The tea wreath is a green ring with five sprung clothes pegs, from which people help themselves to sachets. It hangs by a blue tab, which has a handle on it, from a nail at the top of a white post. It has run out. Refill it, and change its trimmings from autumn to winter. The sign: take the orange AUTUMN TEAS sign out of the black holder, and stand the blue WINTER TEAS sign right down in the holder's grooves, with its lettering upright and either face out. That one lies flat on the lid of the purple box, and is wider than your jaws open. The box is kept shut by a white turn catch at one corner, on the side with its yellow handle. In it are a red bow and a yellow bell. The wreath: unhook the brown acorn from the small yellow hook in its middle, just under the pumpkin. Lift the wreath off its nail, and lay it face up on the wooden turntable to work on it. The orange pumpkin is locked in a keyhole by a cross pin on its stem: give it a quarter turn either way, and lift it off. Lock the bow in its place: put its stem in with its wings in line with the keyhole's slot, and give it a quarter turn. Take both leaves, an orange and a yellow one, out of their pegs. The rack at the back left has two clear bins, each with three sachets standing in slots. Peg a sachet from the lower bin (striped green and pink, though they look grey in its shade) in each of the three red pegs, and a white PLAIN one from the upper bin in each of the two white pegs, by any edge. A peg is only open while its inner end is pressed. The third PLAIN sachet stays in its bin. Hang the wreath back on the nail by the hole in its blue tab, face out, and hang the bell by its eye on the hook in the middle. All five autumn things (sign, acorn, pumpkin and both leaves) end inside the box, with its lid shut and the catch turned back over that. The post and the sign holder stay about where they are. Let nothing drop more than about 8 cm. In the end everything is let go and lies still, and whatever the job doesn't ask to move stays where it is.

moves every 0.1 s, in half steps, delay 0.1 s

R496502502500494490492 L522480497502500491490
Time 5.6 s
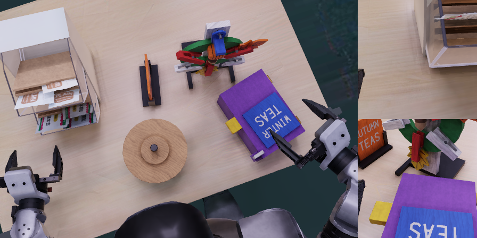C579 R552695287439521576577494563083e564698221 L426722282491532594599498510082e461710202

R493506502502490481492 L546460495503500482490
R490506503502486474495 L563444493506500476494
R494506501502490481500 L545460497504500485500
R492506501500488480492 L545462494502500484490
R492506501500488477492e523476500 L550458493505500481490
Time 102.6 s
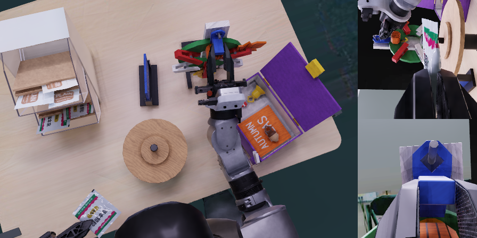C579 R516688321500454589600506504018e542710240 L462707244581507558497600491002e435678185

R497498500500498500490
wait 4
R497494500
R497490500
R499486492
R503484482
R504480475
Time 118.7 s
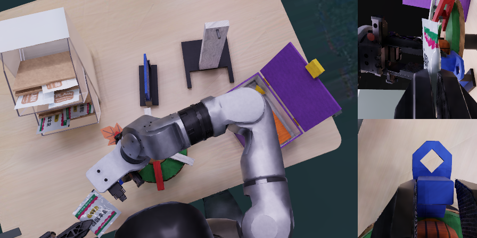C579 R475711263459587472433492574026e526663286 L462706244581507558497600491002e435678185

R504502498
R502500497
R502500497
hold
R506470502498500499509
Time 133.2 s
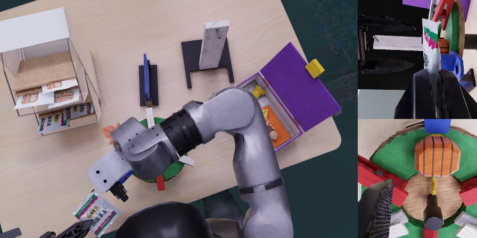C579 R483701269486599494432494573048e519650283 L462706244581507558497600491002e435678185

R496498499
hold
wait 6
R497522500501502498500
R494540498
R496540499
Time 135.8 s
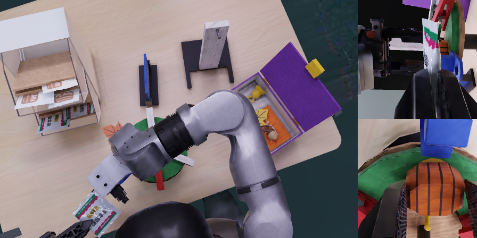C579 R481710269485599494426493566031e517653283 L462706244581507558497600491002e435678185

R503504500501450498490
R503504500501450498490
R503504500501450498490
R504502501500452500490
R503502502500452500490
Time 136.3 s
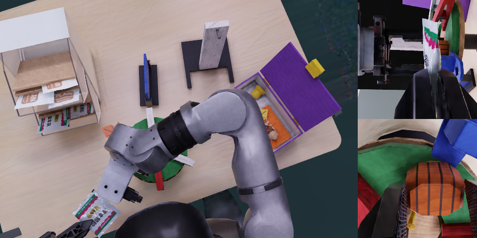C579 R481710270488599489407493536031e518650283 L462706244581507558497600491002e435678185

R503502502500452500490
R502502501501450498490
R502502501501450498490
R503502502501450498490e505514504
R503502502500452500490e504516505
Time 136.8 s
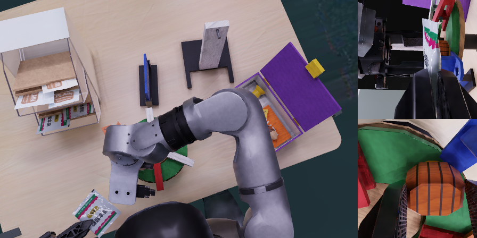C579 R480710271492599485400493502031e519650283 L462706244581507558497600491002e435678185

R502502501500452500490
R502502501500452500490
R503502500498452499490
R504504498498452499490
R506504499498452499490
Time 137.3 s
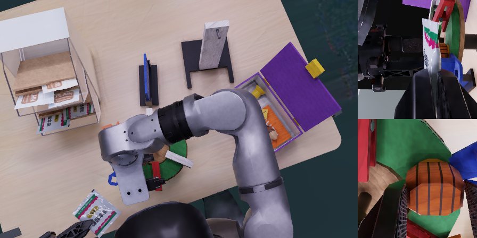C579 R479710272497599483406492467031e519652283 L462706244581507558497600491002e435678185

R506504499498452499490
R506504499500452497490
R504502498500452497490
R503502500498468499490
R503502500498484499490
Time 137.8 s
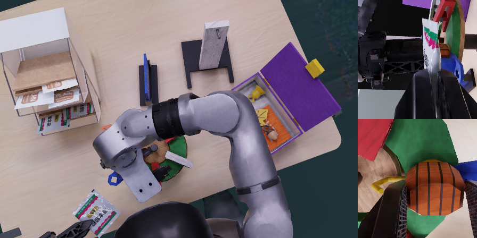C579 R478710272503599484423492437031e517653283 L462706244581507558497600491002e435678185

hold
R504502498
R502502497
R502502497
R502494497
R502484497
R502478497
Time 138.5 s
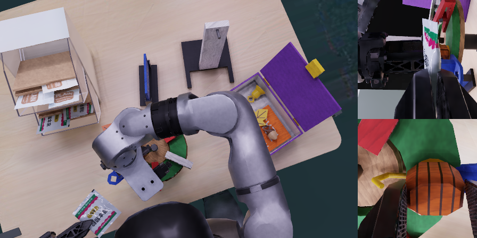C579 R477710272504599484425492434031e516653282 L462706244581507558497600491002e435678185

R502474497
R502482497
R505490496
R504498498
R504498498
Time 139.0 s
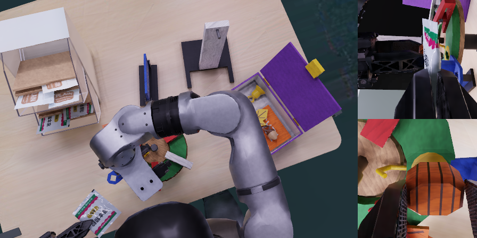C579 R477707272504599484425492434031e517651282 L462706244581507558497600491002e435678185

hold
hold
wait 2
R501474498
R501448498
R526442505500504493490
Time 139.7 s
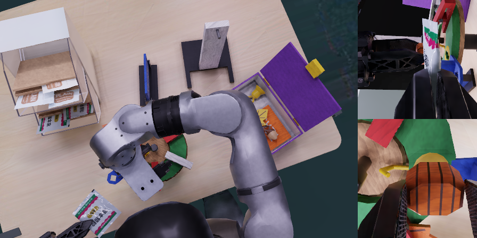C579 R478704272504599484425493434031e517650282 L462706244581507558497600491002e435678185

R553452510503506487490
R549474508501506486490e528460494
R558484507502506484490e527460491
R570490511503508480490
R585490515503510477490
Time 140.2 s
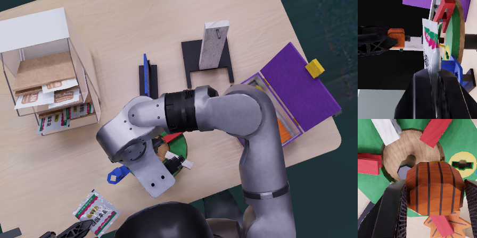C579 R487695275511599487423500437031e523641281 L462706244581507558497600491002e435678185

R586490516504508475490
R586490516504508475490
R583490516504508475490e538472487
R585498515502506481490e542474485
R589506516499506484490
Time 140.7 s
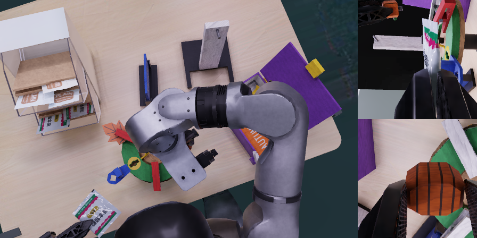C579 R504691279525596490420515442031e534637280 L462706244581507558497600491002e435678185

R584514512494506488490
R579522513495502494490
R580532511492500497490
R577536511493500500490e556512490
R574542509489498504490e553516488
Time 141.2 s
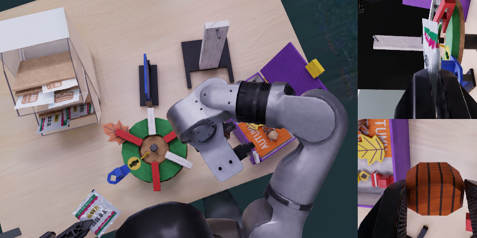C579 R520694282527595486418515445031e547637278 L462706244581507558497600491002e435678185

R577546509487496507490
R578550507484496511490
R577550509485496509490
R575550510487494510490
R575548510489494511490
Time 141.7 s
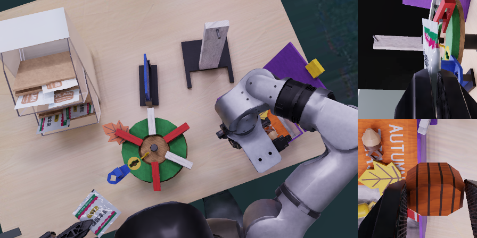C579 R535704284518596477417502444031e559643274 L462706244581507558497600491002e435678185

R568554510489494511490
R558558510491494508490
R543548510494496505490
R525544510
R514542505
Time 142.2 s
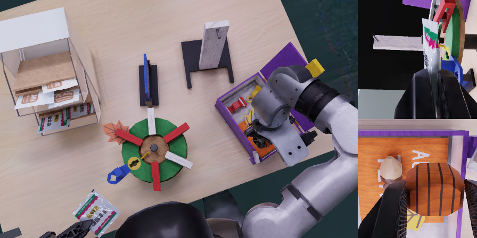C579 R547715285510595470419490442031e565650272 L462706244581507558497600491002e435678185

R509542502
R507536500
R507530498
R507526498
R505524496
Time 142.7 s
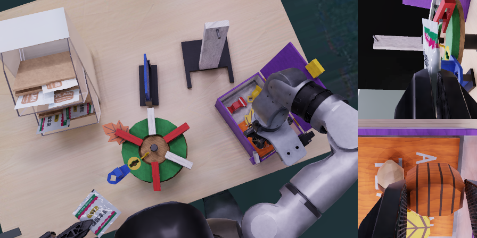C579 R547721286509595471419490442031e564653274 L462706244581507558497600491002e435678185

R508522496
R508520496
R509520495
R508520493
R508516493
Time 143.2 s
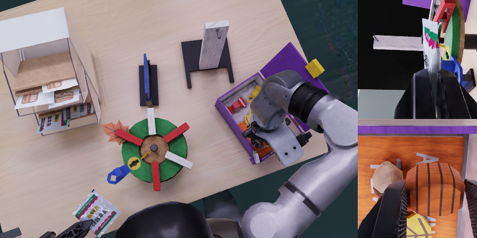C579 R547725286509595471419490442031e564654275 L462706244581507558497600491002e435678185

R508510493
R509506495
R510506493
R510506493
R509506492
R509506492
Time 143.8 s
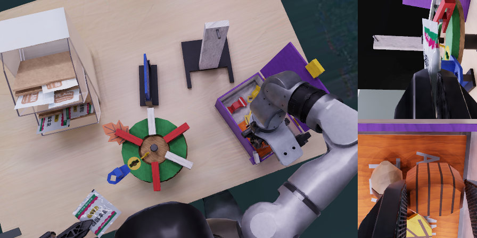C579 R547726286509595471419490442031e564655275 L462706244581507558497600491002e435678185

R509506492
R509506492
R509506492
R510506493
R510506493
R510506493
R509506492
R509506492
R509506492
R509506492
R508506493
R506504492
R506504492
R508504493
R508504493
R508504493
R508504493
R508504493
R508504493
R508504493498500496514
R506504495500500497507
R506504495
R504504495
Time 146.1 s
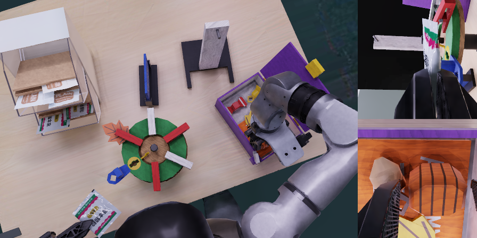C579 R547726286510595471419491442039e564655275 L462706244581507558497600491002e435678185

R504504495
R504502495
R504502495
R504474495
R504444495
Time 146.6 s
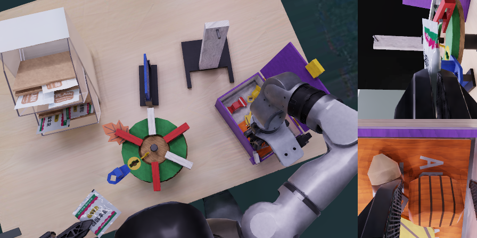C579 R547726286510595472419491442038e564654275 L462706244581507558497600491002e435678185

R485444516504500505500
R468466536508500509500
R473488532507500508500
R466494544513502510491
R465498549514500511491
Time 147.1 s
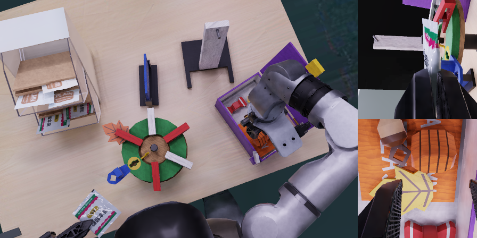C579 R544717291506597477420491441036e563651275 L462706244581507558497600491002e435678185

R460500558519500512495
R474500543514500508500
R479500534511502506495
R481500531509500505495
R480500533509502505500
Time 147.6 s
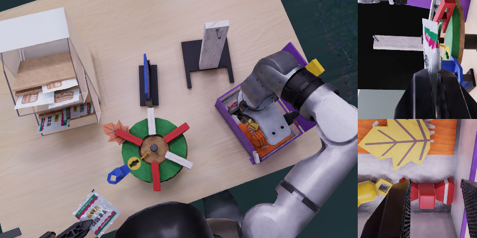C579 R537717299500599485420491440026e560652277 L462706244581507558497600491002e435678185

R482500529509500505500
R486500525508502506500
R487500520506500505500
R489500517505500504500
R492500514504500501500
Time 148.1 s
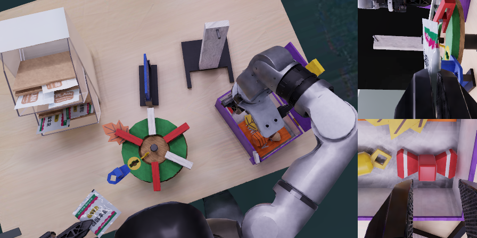C579 R534717304496599490421491440025e558652278 L462706244581507558497600491002e435678185

R493500515506502502500
R492500514
R493500512
R497500508
R498500506
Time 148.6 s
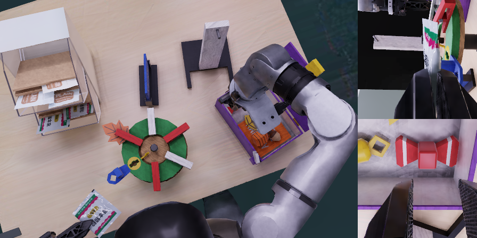C579 R533717306496600492421492440025e557653279 L462706244581507558497600491002e435678185

hold
hold
hold
hold
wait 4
R502518501
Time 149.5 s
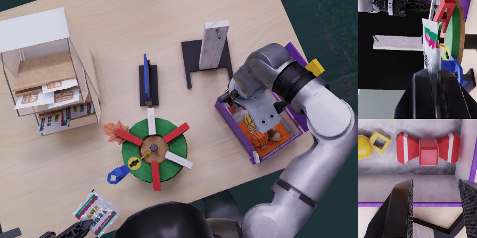C579 R532717307495600492420492440025e557653279 L462706244581507558497600491002e435678185

R503532502
R502530504
R501524506
R500524503
R502526501
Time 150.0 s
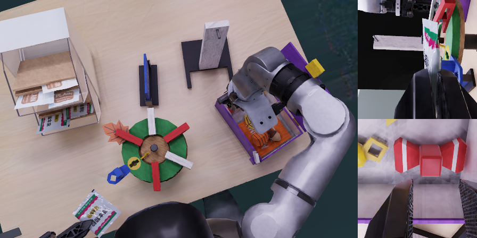C579 R532722307495600492421491440025e556655280 L462706244581507558497600491002e435678185

R502516501
R504514501500500500495
R503514500500500500495
R504516498
R503514500
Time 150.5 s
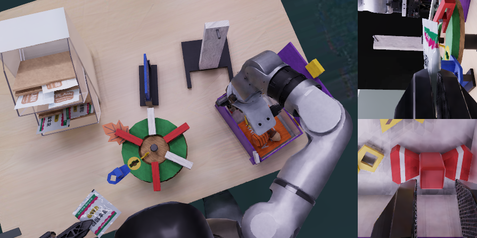C579 R532726307494600492421491440021e556657281 L462706244581507558497600491002e435678185

R504514501
R503514500
R506510499
R504506498
R504502498501500498486
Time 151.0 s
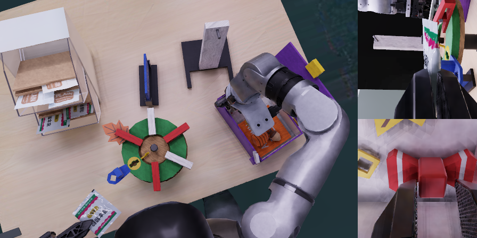C579 R532728307494600493421491440020e555659281 L462706244581507558497600491002e435678185

R504502498500500497486
R504502498498500499493
R505502496498500499493
R504502498498500499493
R504502498
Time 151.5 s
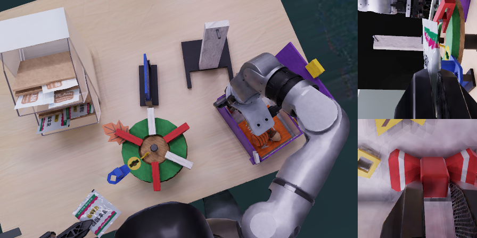C579 R532728307494600493421491440014e555659281 L462706244581507558497600491002e435678185

R505502496
R504502498
R504502498
R504502498
R504502498
R504502498
R504502498
R504502498
R504484498
R504466498
R501434498
R500410497
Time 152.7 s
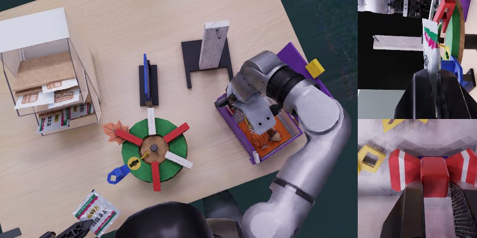C579 R533725308496600493421492439014e555657281 L462706244581507558497600491002e435678185

R473408479
R448418463498498503490
R431438449
R431452449
R429460451496500505490
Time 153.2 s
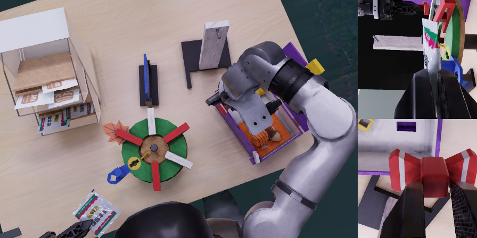C579 R526708304496600495422494438014e555648279 L462706244581507558497600491002e435678185

R450474464e490492503
R450474464e489494504
R440470464
R425462457
R446472468
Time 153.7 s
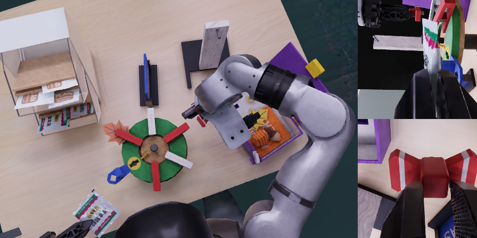C579 R514702296496600494422493438014e551645280 L462706244581507558497600491002e435678185

R450478467
R442480463
R427476454500500503490
R452484468
R450488467e470502507
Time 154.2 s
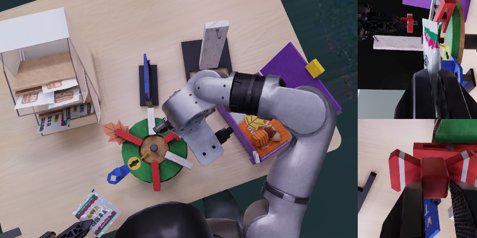C579 R502698289496600494422493437014e543641281 L462706244581507558497600491002e435678185

R441490462e457504510
R422490450498500503490
R447490467
R448490470
R446490471499502504490
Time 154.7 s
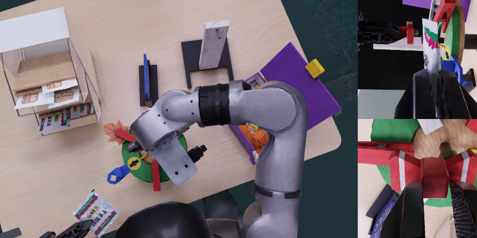C579 R491698281497600494423494437014e533641282 L462706244581507558497600491002e435678185

R440492466
R448492472
R460492479
R471498485
R477504490498502503490
